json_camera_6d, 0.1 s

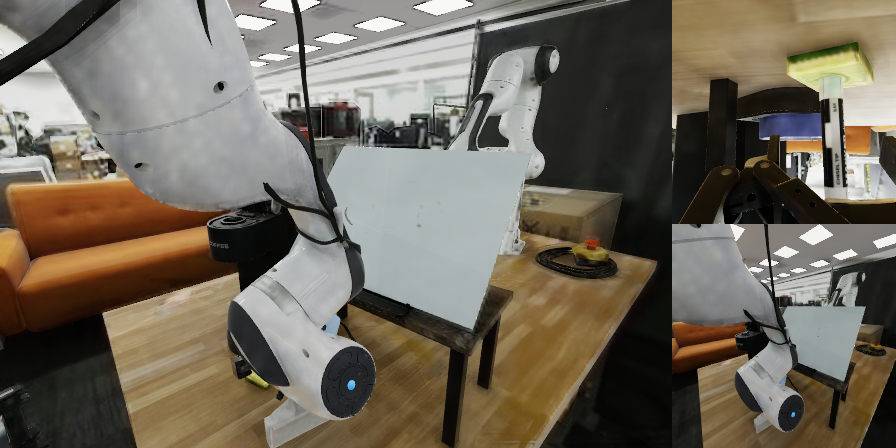R -137 242 632, -44 24 86, -86 15 -48, 75. Camera 481, -2 -96 -29
{"arm": {"position": [-0.137, 0.242, 0.632], "rotation": [0.251, 0.958, -0.142, -0.862, 0.154, -0.483], "gripper": 0.075}}

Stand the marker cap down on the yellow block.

{"arm": {"position": [-0.137, 0.239, 0.630], "rotation": [0.252, 0.957, -0.142, -0.861, 0.155, -0.484], "gripper": 0.076}}
